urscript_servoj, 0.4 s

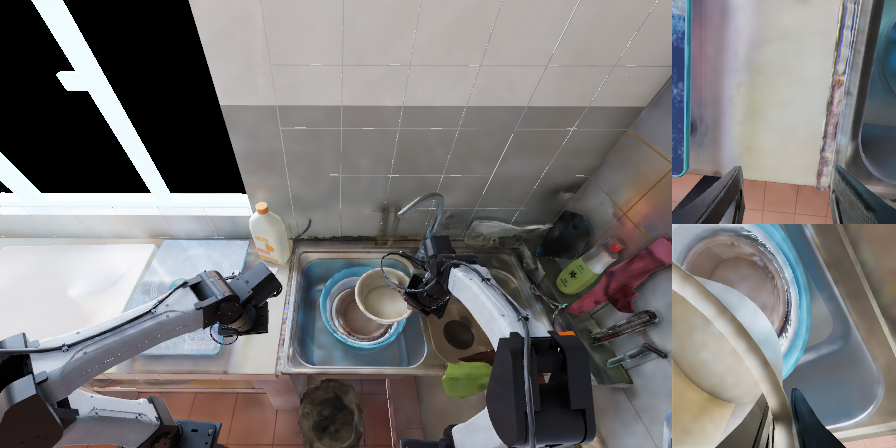R joints 6 93 67 -54 -11 34, 314 -243 262, 14 21 -97, -44 -86 -26, 12. L joints -42 82 63 -62 -13 -51, 227 157 292, 27 6 -96, 18 -98 -1, 50. Camera -54 -65 964, 68 5 -73, 7 -100 0
servoj([0.1059, 1.6164, 1.1636, -0.9473, -0.1996, 0.5990]) # right
rq_move(225) # right
servoj([-0.7330, 1.4232, 1.0968, -1.0829, -0.2281, -0.8913]) # left
rq_move(126) # left

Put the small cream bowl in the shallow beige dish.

servoj([0.2813, 1.7347, 1.1615, -0.7360, -0.1369, 0.9266]) # right
rq_move(255) # right
rq_move(124) # left
